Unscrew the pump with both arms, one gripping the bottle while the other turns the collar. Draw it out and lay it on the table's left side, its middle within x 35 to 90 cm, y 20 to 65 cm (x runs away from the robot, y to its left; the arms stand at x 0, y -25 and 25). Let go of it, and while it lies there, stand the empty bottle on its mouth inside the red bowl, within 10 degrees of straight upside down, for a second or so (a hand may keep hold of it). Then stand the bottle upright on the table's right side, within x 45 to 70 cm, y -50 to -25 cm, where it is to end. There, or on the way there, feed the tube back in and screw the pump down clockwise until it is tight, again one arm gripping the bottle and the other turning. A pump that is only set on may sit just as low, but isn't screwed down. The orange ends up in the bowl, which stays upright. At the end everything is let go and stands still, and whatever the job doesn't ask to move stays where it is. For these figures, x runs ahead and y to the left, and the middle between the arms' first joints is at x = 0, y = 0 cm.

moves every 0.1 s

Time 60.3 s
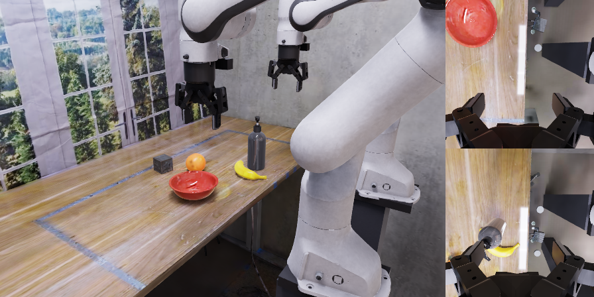C521 R555566565500600501582500443085e652480497 L482566460500600498583499444085e580480394

R499500501497505499500 L502498507499496499477
R499501503495510497500 L504495514499492499477
R497503506488522493500 L509493533497481496480
R496507509481533490500 L515492550495472494490
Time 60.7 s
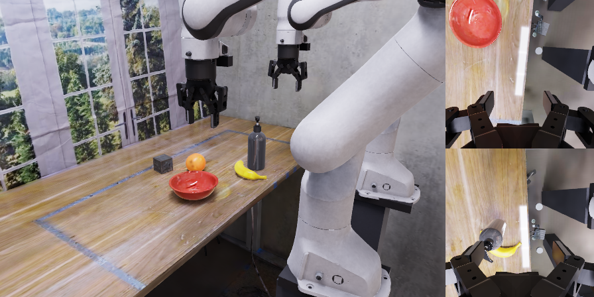C521 R555566565502600496574496433085e648479499 L484565464501600499588499452062e579479396

R494512514473544484500 L520493570492463491500
R491517518468552480500 L522496584490456490500
R488521521466556475500 L522500592488453488500
R485524523465557471500 L521504595486452487500
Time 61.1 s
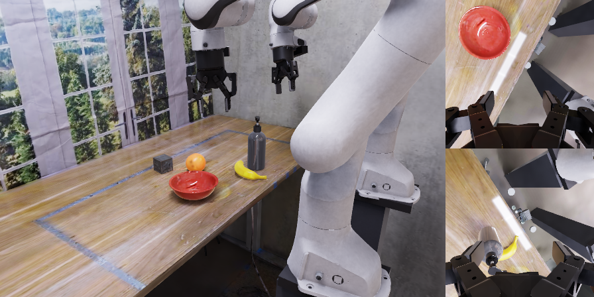C521 R555569569508594466529465411085e632473511 L491562487509599494599490493062e569475408

R483526523464556468500 L521507596484452487500
R482527523464555466500 L520509597483453487500
R481528523463553463500 L521511597482454487500
R482528523463551461500 L521511596481456487500
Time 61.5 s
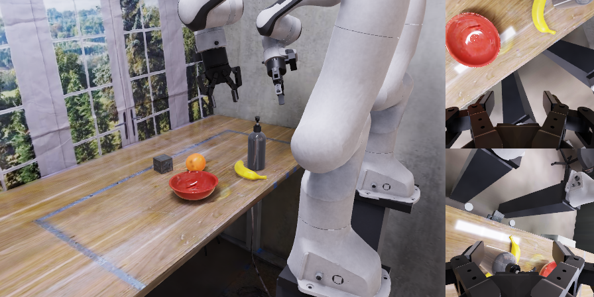C521 R551577573506573432464438430085e612475532 L499564514523596488590484540062e549474425

R481530524462548459500 L522513595479459487500
R481531524460545458500 L523514594478461488500
R480535524458542457500 L524517592478465489500
R480539525457540456500 L524520589478468490500
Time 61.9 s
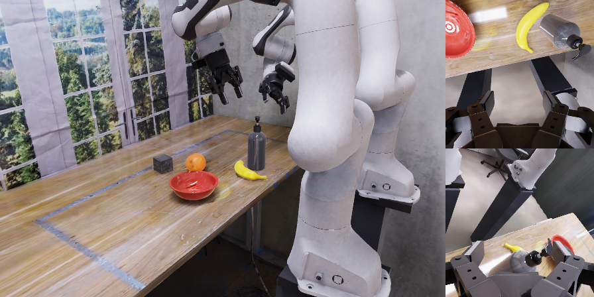C521 R546586578491544411417447483085e597486553 L506568539539590482566486574062e529482444

R479546524457534458500 L523523583479473492500
R478551523457530460500 L522525579481477493500
R478554517463522468500 L520528569484482495500
R478555512469517475500 L518531561487487497500
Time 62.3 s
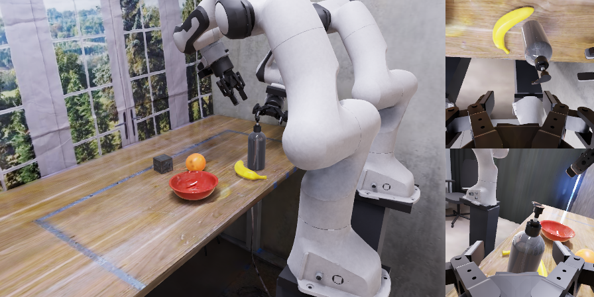C521 R541601583471515405405485526085e588503571 L514575560550584478547495588062e518497462

R481547505479509484500 L514531546491492498500
R484538500486505491500 L511529535494495499500
R487523499492501495500 L506522521496497500500
R490513499495500498500e485520504 L502516512497498501500
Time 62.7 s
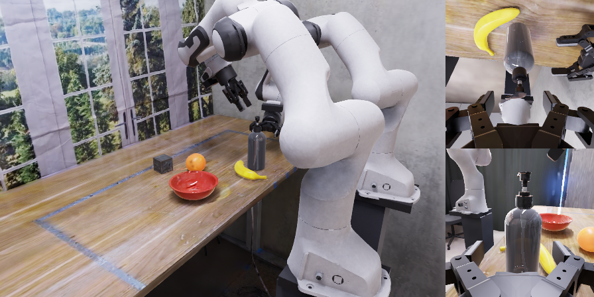C521 R537613582467507406406499533085e584515577 L519583570553581477542498590062e517509472

R492505501497500499500e488513500 L499508506498499502500
R495501501 L497504503498499502500
R497500501 L497502502498500503500
R498499501 L498502501498500503500
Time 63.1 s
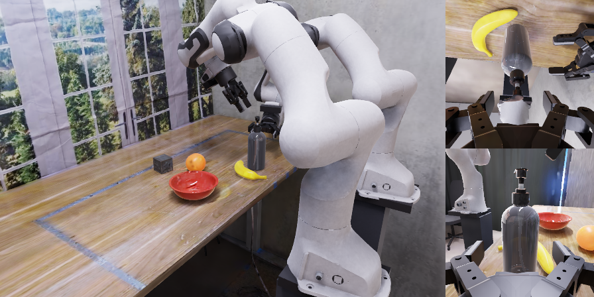C521 R536614582467507406406499533085e582516577 L518583571553581478542497591062e516510473

R498500501497500500500 L499503501498500502500
R498500501497500500500 L499504500497500502500
R498500500497500500500 L499504500497500502500
R498500500497500499500 L499504500497500502500
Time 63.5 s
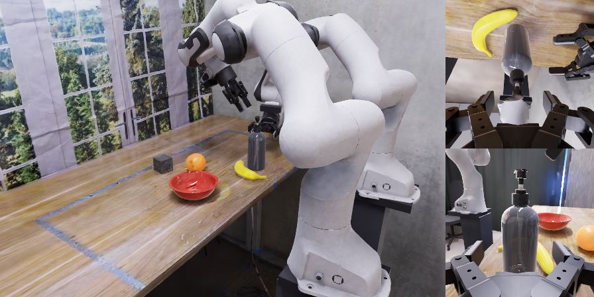C521 R536614582467507406406499533085e582516577 L518583571553581477542498591062e516510473

L499504500498500502500
L499504500498500502500
L499504501
L499503501
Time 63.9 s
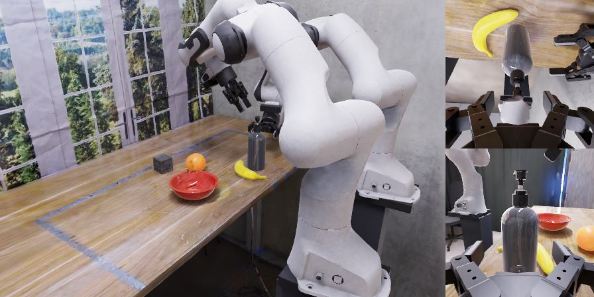C521 R536613582466506406406500534085e582516577 L518584571553582477542498591062e517510474

R498501500 L498503500
R499502500 L499503500
L499503500
L499503500
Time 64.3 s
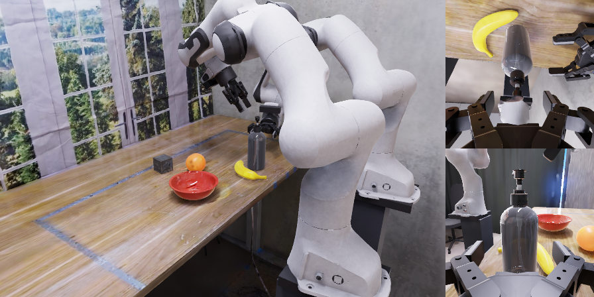C521 R535614582467505406406501533085e581518577 L518584571553582477542498591062e517510474

L499503500
L499503500
L499503500
L499502500
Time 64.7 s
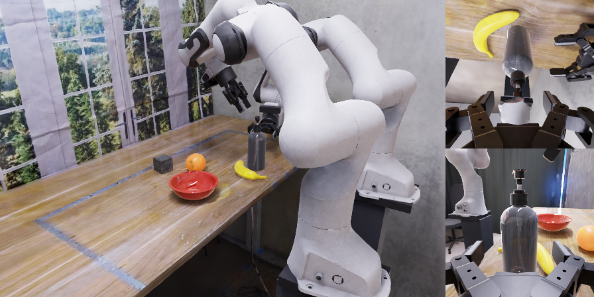C521 R535614582467505406406501533085e581518577 L518584571552582476542499591062e517511474

hold
hold
hold
hold
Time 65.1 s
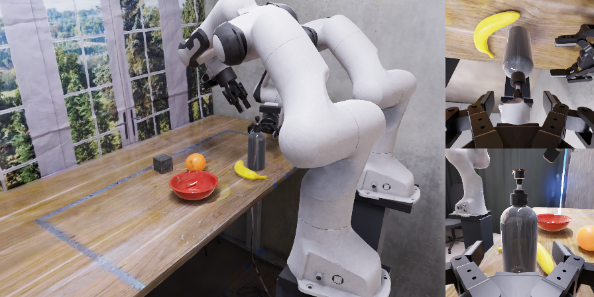C521 R535614582467505406406501533085e581518577 L518584571552582476542500591062e517511474

R498502495 L503504499
R496504490 L505509497
R491510478 L511518494500501500500
R488516467 L516527491
R485521459 L519534489501502501500
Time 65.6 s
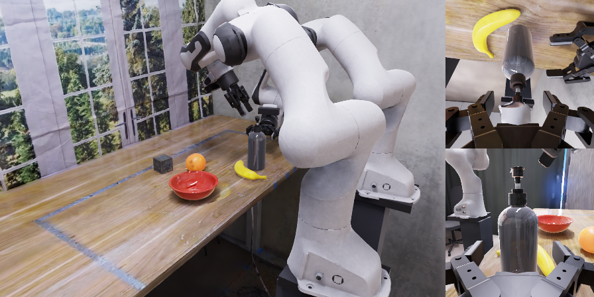C521 R533615577467503406406502533085e579518576 L521589570552581474543501590062e517511475

R484525455 L521536487
R487524459e484498486 L520531486
R490522465503501502500e485498487 L517526485
R494518473503501502500 L512518486
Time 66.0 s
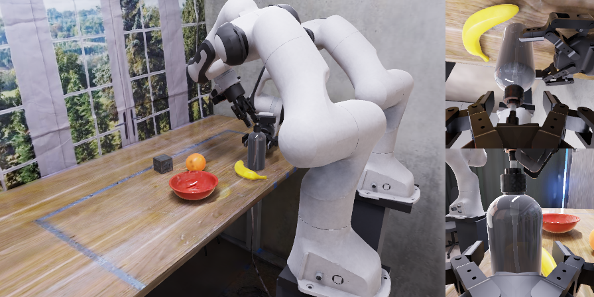C521 R529620566468502405405502532085e575518573 L526599569552581473543502590062e518511475

R497516480504501501500 L509512487503501500500
R499513487504501501500 L506505488503501500500
R500510491504501501500 L505502490503501500500
R501508494504501501500 L503499492503501500500
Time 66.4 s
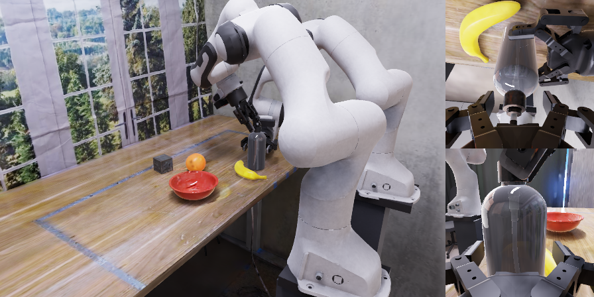C521 R528622563468502405405503532085e573519571 L528603567552581472543503590062e518511475

R502507495504501501500 L502498493504501500500
R502507496504501501500 L502497494504501500500
R502507496503501501500 L502497494504501500500
R502507496503501501500 L502497493503501500500
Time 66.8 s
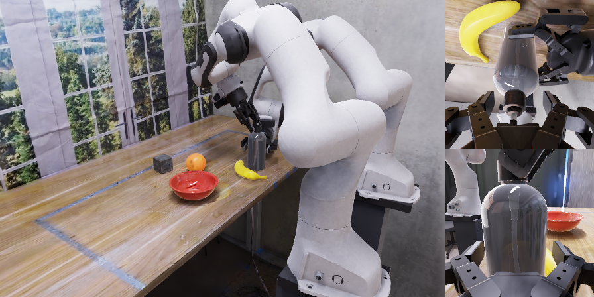C521 R528623562468502405405503533085e573519571 L528602567551581473543503590062e518510474

R502506496503501501500 L502498493503501500500
R502506496503501501500 L501498493503501500500
R502506496503501501500 L501498494503501500500
R502506496503501501500 L501498494503501500500
R502506496503501501500 L501498494503501500500
R501505496503501501500 L501498494503501500500
R501503497 L501498494503501500500
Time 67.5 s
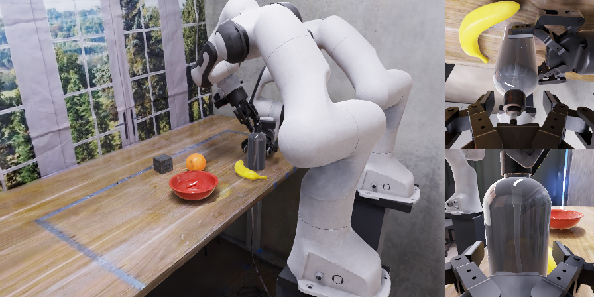C521 R528624562467503406406502533085e573519571 L528602567551582473544502590062e519510474

R500500498 L502498493
L502499492
R499498499 L503501493
R499498499 L503503495
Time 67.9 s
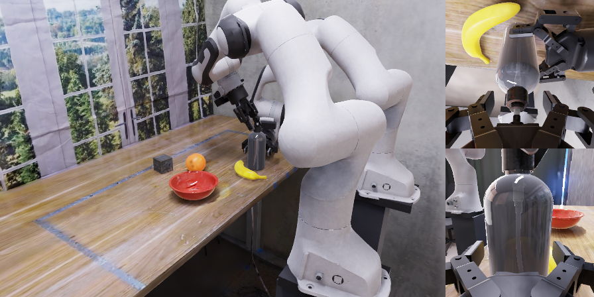C521 R528625562466504406406501534085e573519571 L528601567549583474544501590062e519507473

R499498499 L503504496
R499498499 L503504497
L503502498
L503501499
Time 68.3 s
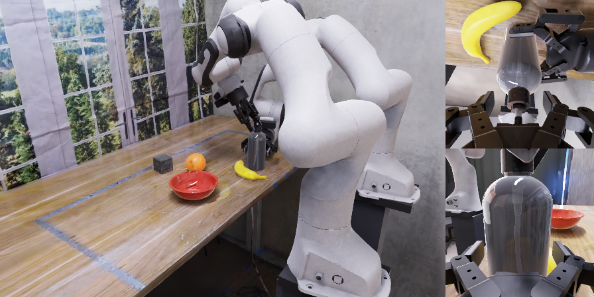C521 R528624561467505406406501534085e573518571 L528602566550583474544501590062e519507473

L502501499
L502501499
L502501499
L502501499
L502501499
L502501499
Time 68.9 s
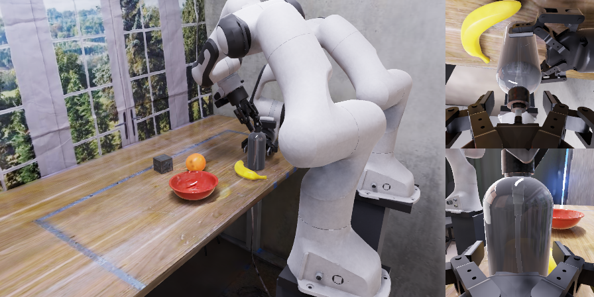C521 R528624561466505406406501534085e573518571 L528602566551582474544501590062e519507473

L501501499
hold
hold
hold
hold
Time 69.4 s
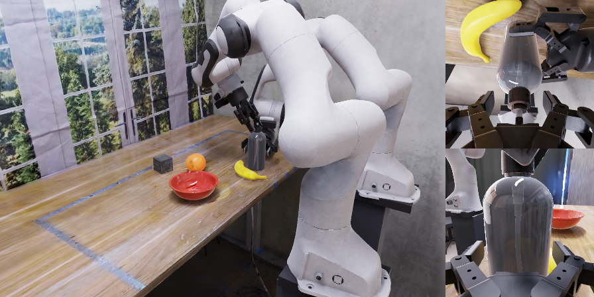C521 R528624561466505406406501534085e573518571 L528602565551582474544501590062e519507472

R500500501500500500460 L501499501500500500460
R500500501500500500460 L501499501500500500460
R500500501500500500460 L501499501500500500460
R500500501500500500460 L501499501500500500460
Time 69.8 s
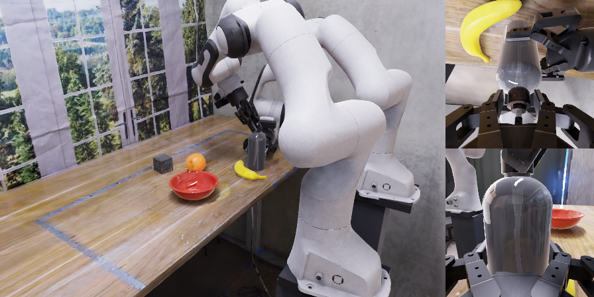C521 R528624561466505406406501534065e573518571 L529602566551582474544501590035e519507472

R500500501500500500460 L501499501500500500460
R500500501500500500460 L501499501500500500470
R500500501500500500460 L501499501500500500472
L501499501500500500472
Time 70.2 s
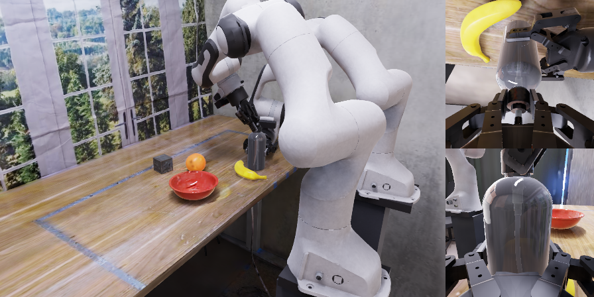C521 R528624561466505406406501534065e573518571 L528602566551582474544501590028e519507472

L501499501500497500472
L501499501500494500490
L501499501500485500490
L501499500500477500490
L500499500500469500490
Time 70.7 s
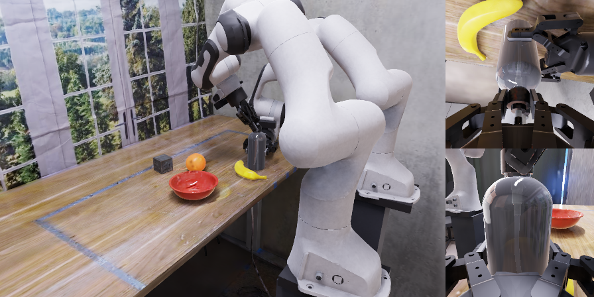C521 R528624562466505406406501534065e573517571 L529602566555582481533499594028e519504470

L500499499499463501490
Re494503497 L501499499499459501490
Re494503496 L501498498499457502490
R500500497 L501498498499457502490
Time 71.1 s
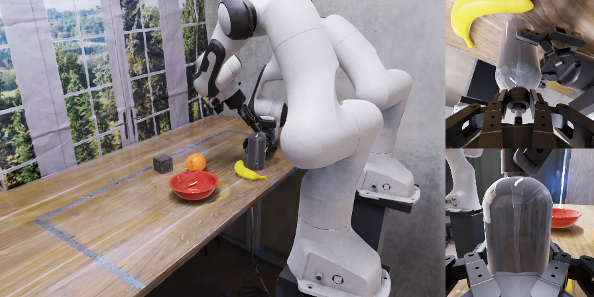C521 R528624563465505406406500535065e573517571 L529602566559581503496499600028e521496462

R499500496 L501498496498458502490
R499500495 L501497495498458502490
R499500495 L501497495498458502490
R499500495 L501496496498458501490
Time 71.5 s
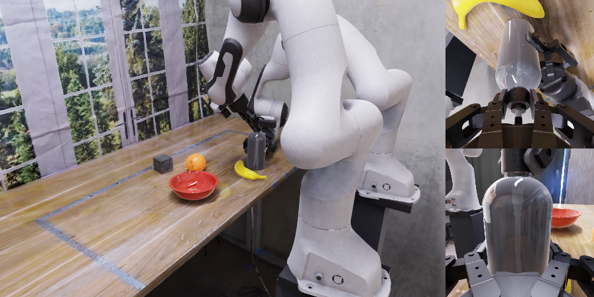C521 R528624563465506406406500535065e573517570 L528602566552581526456499590028e527488455

R500500495 L502496496498459501490
R501500495 L502491497498461501490
R501500496 L503487498498463501490
R502500498 L504471499499470500490
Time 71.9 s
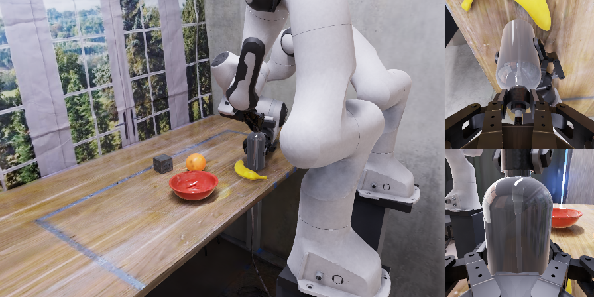C521 R527624562466506406406501534065e572517570 L528601565538582543425500566028e534482449

R502500499 L504456500499476500490
R503500499 L505435502500484499490
R503500500 L506420503500490499490
R503500500e495504498 L507414503499495499490
